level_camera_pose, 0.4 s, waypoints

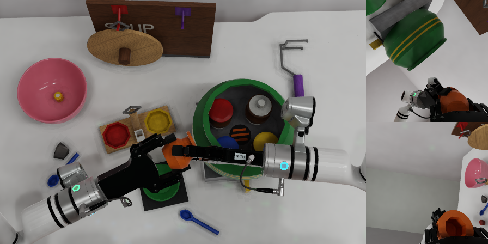R -3 796 208, -99 4 10, 6 98 17, 54. L -12 797 205, 90 -11 42, -40 -61 69, 54. Camera 1040, 0 95 31, 100 0 0
R499699302401504510506598517054 L497699301590489542460439569054

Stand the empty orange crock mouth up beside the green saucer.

R499699302401504510506598517013 L497699301590489542461439569062
